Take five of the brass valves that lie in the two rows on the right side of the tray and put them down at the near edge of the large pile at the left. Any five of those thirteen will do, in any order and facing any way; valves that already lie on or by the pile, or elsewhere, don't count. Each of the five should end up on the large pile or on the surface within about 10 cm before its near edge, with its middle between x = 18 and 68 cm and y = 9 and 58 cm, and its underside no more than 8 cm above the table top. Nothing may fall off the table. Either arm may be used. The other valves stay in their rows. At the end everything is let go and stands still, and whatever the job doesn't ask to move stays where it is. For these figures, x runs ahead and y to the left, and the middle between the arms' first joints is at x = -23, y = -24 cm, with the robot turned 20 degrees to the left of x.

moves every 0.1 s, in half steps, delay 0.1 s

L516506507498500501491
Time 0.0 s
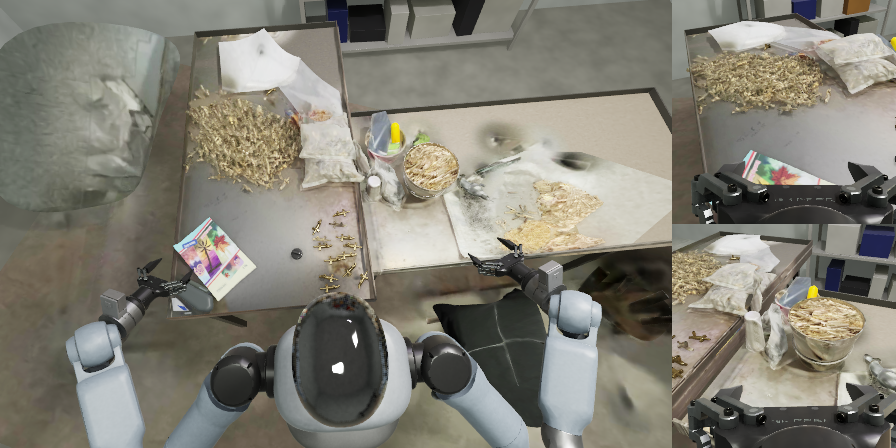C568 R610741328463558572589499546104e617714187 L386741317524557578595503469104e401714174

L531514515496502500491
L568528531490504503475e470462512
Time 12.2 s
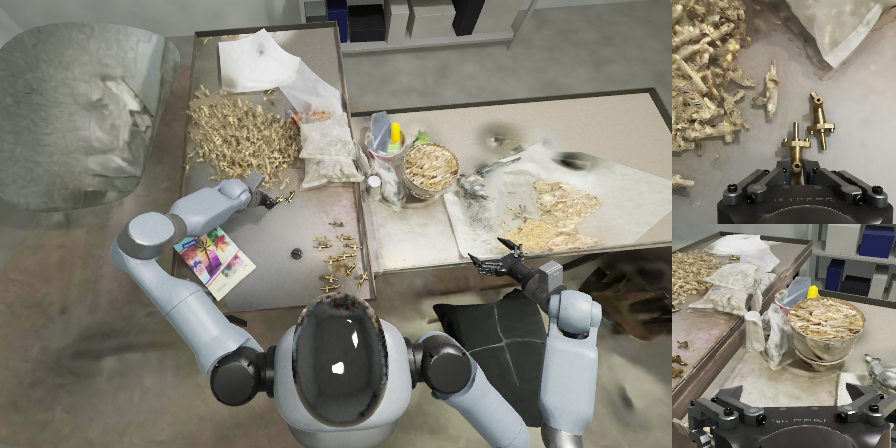C568 R610741328463558572589499546104e617714187 L443802393525590535580501440012e396673305

L498506501500500500518
L497502499500500500515e507492505
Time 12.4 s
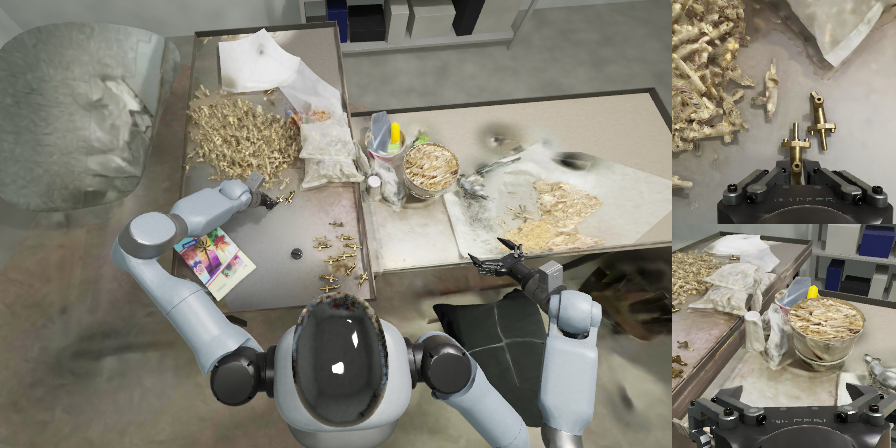C568 R610741328463558572589499546104e617714187 L444802393525590535580501440024e396673305

L497502499500500500505e507492505
hold
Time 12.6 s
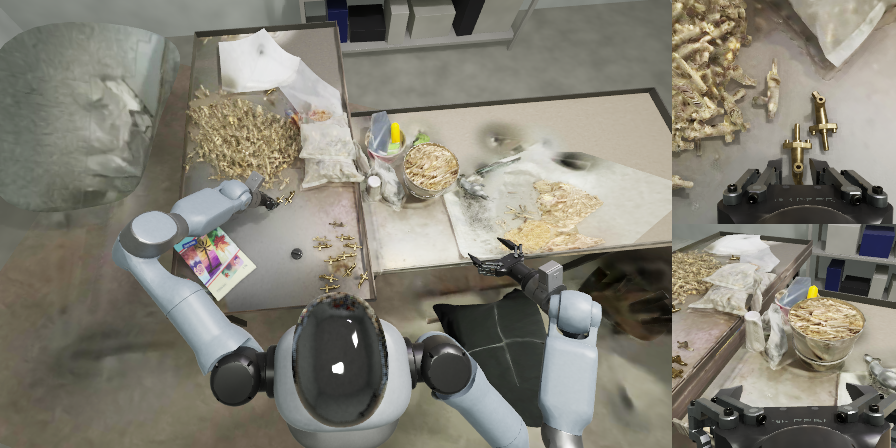C568 R610741328463558572589499546104e617714187 L443803393525590535580501440029e397672306

hold
hold
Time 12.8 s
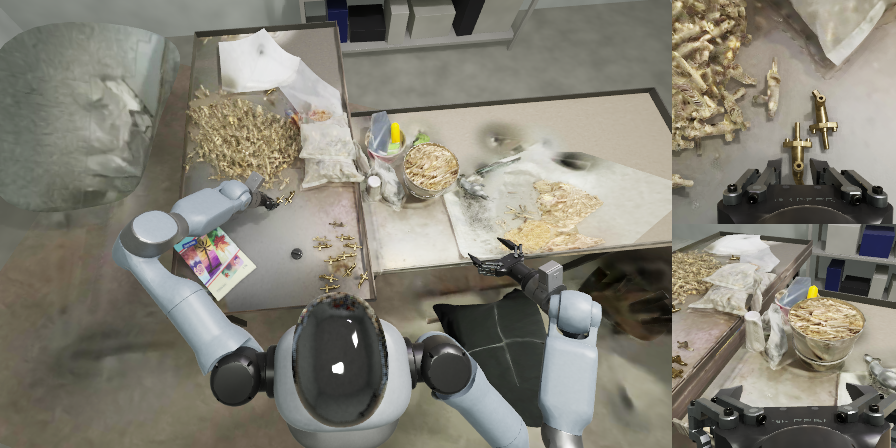C568 R610741328463558572589499546104e617714187 L443803393525590535580501440029e397672306

L500482500
L500462500
L518438492500510500500
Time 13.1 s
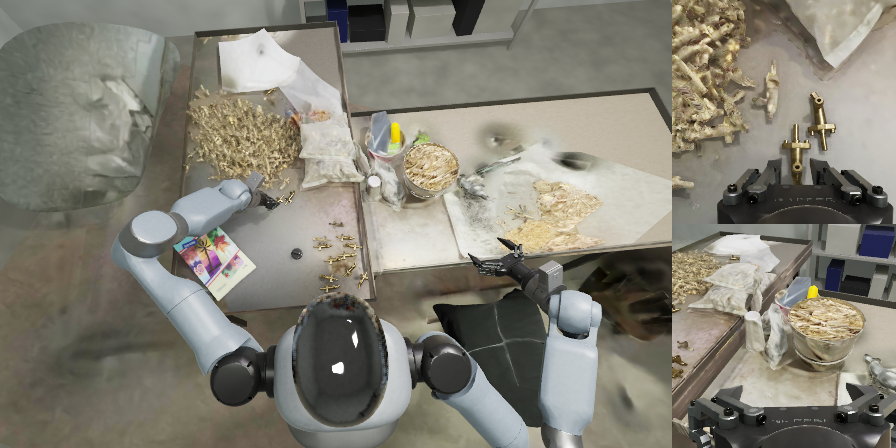C568 R610741328463558572589499546104e617714187 L444799393525590535580501440029e396670305

L540428482500520500500
L579440470500542500500
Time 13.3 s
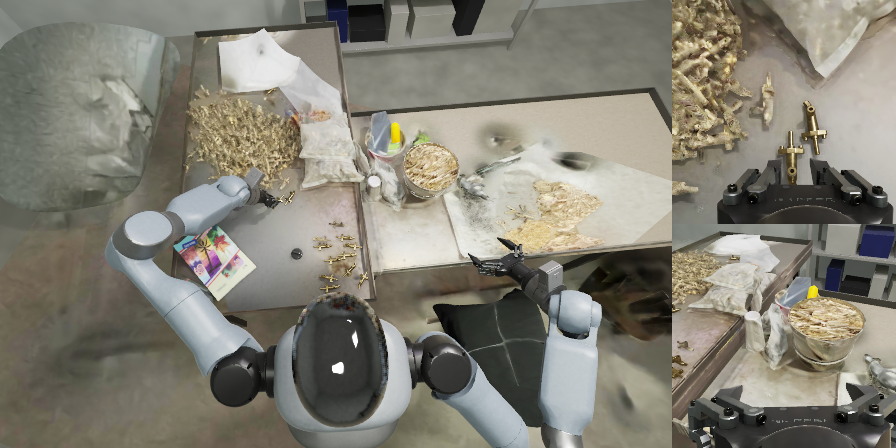C568 R610741328463558572589499546104e617714187 L447792392528590533576501435029e397666304

L608462456500558500500
L624482447500564500500
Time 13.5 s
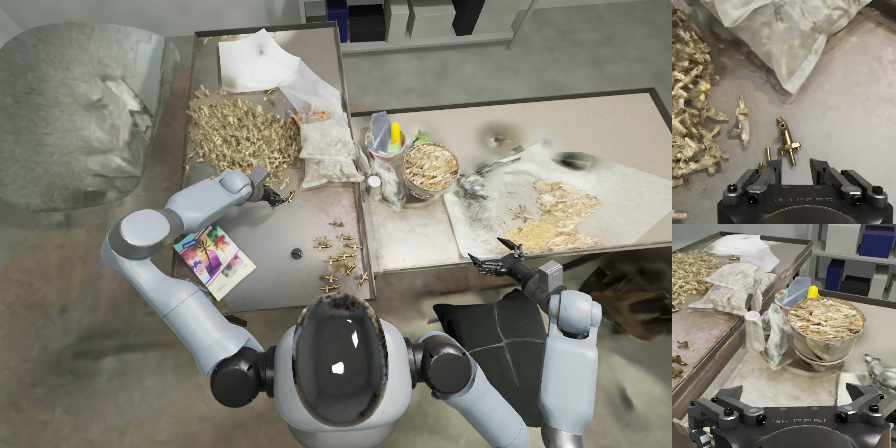C568 R610741328463558572589499546104e617714187 L458787387534590527560501420029e400662305

L624492447500564500500
L626500450500564500500
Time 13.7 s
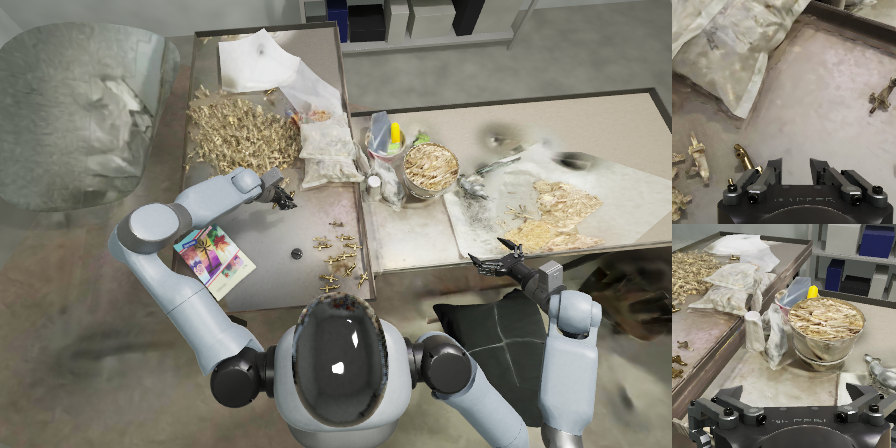C568 R610741328463558572589499546104e617714187 L471786381539590518540501408029e405660308

L627504452500564500500
L614510455498560501500
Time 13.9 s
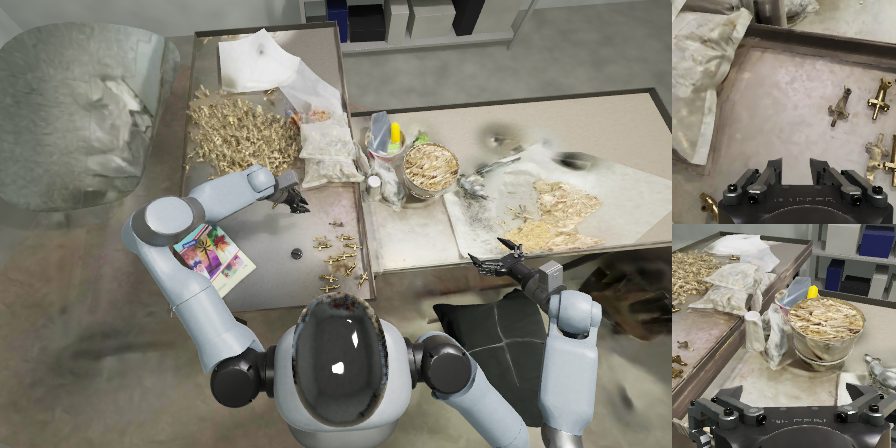C568 R610741328463558572589499546104e617714187 L484787376542590508517501401029e413660313

L606512459500556500500e562526541
L575516474500540500500e539532529
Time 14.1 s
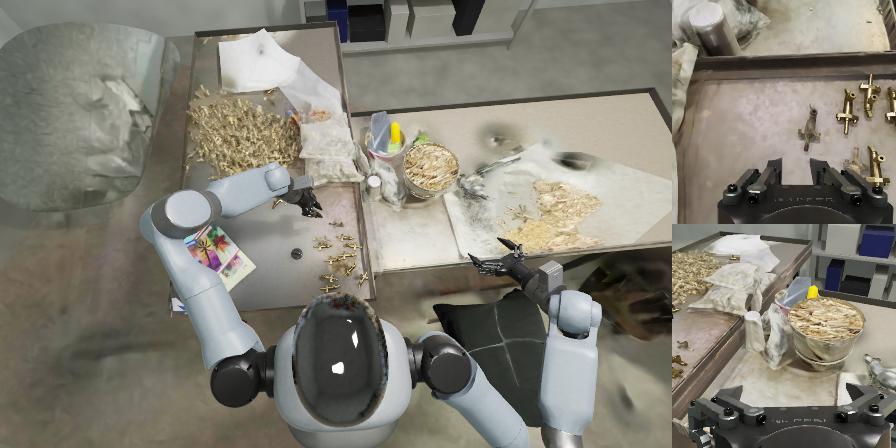C568 R610741328463558572589499546104e617714187 L495788371542591499496501400029e419662317

L550518483499524498500
L520512495500510500500
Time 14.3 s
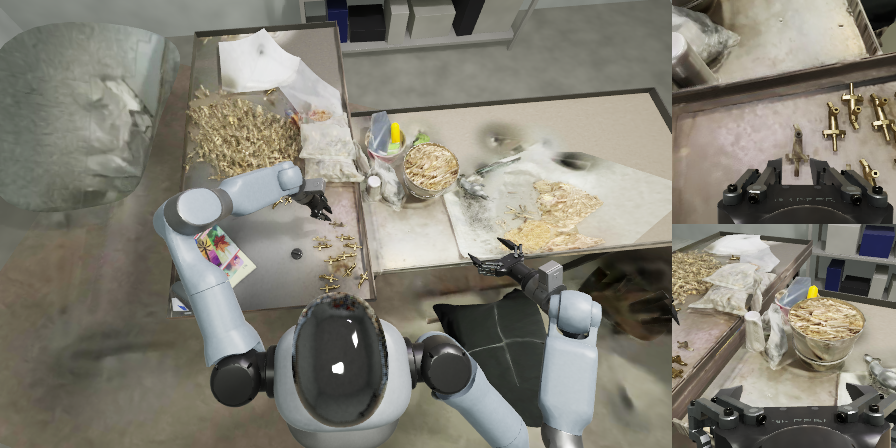C568 R610741328463558572589499546104e617714187 L500789369543590496488501401029e422664318

L506504499
hold
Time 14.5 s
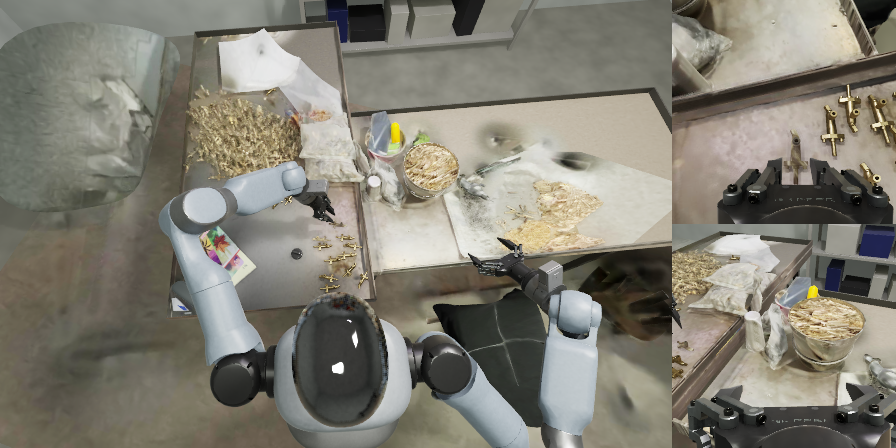C568 R610741328463558572589499546104e617714187 L501790369543590494485501401029e423665319

hold
L508516498
L515532494
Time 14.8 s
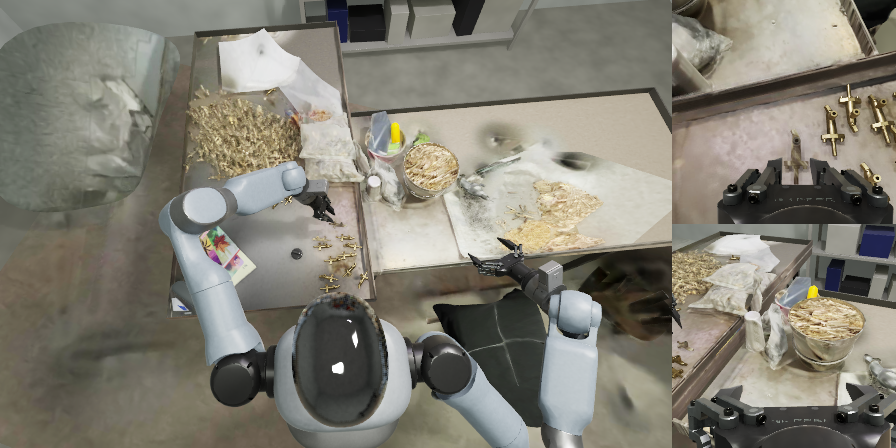C568 R610741328463558572589499546104e617714187 L502791369543590495485501401029e424666320

L522550490
L526556493e507550517
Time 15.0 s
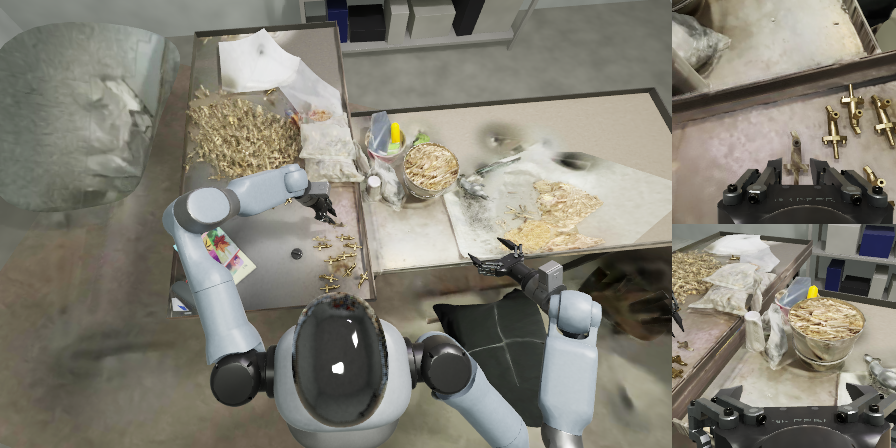C568 R610741328463558572589499546104e617714187 L503794368542590494485501401029e424668321

L520544495e500548512
L517530497
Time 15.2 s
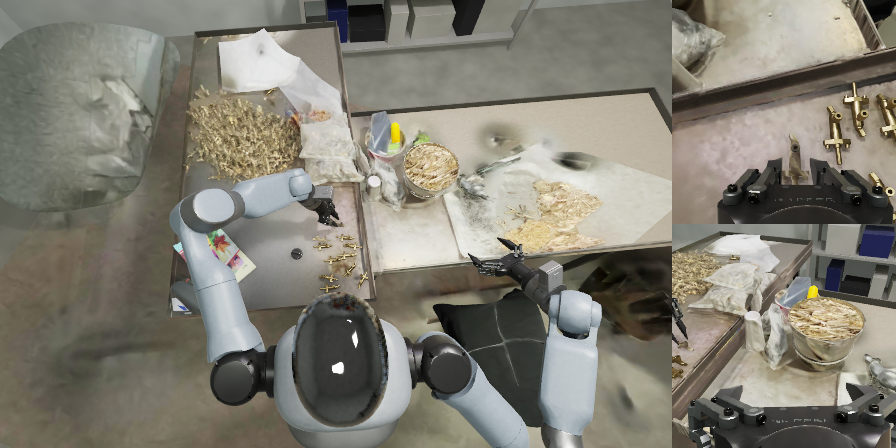C568 R610741328463558572589499546104e617714187 L506801367542590494485500401029e425673322

L506518503
L505514502
